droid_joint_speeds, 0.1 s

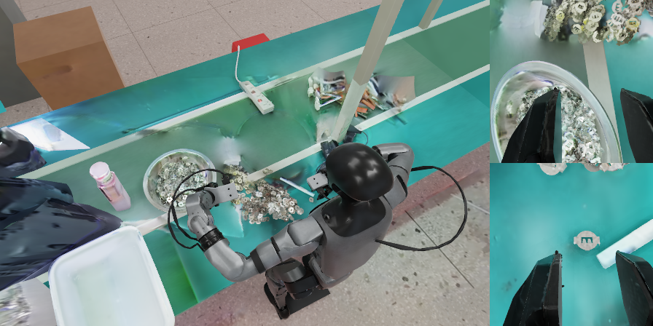R joints -52 -63 60 -41 41 60 26, 175 -79 50, 0 39 -92, 100 -2 -1, 32. L joints -5 82 17 8 -13 -25 -72, 276 267 178, 45 -47 -76, -83 10 -55, 36. Camera -172 379 1050, 49 -23 -84, -43 -90 0

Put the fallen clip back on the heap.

[0.01, 0.00, 0.00, -0.01, 0.00, 0.00, -0.01, 0.60, 0.00, 0.00, 0.00, 0.00, 0.00, 0.00, 0.00, 0.55]
